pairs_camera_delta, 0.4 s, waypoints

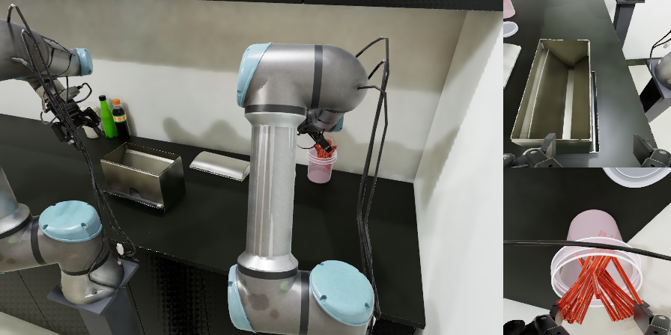R 267 -83 1231, 64 54 55, -26 -53 81, 80. L -520 -79 1097, 53 81 24, -42 50 -76, 87. Camera 744, -1 -84 -54

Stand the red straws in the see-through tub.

R: position x=-1 y=+6 z=+3 rotation rx=-0.1 ry=+0.0 rz=-0.1 grip=-40 | L: position x=+0 y=+0 z=+0 rotation rx=-0.1 ry=-0.1 rz=+0.0
